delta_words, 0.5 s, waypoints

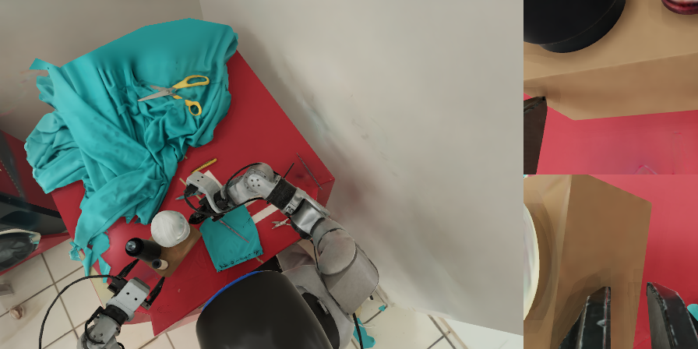R -173 777 124, -74 61 -28, 33 69 64, 13. L -268 771 -1, 33 57 76, 77 31 -56, 65. Camera 855, 0 96 29, 100 0 0

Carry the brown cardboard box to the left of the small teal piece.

R left 37 down 13 near 28 tipnear 2 ccw 5 tipleft 2 open 2 L left 23 down 15 near 22 ccw 2 tipleft 1 close 1
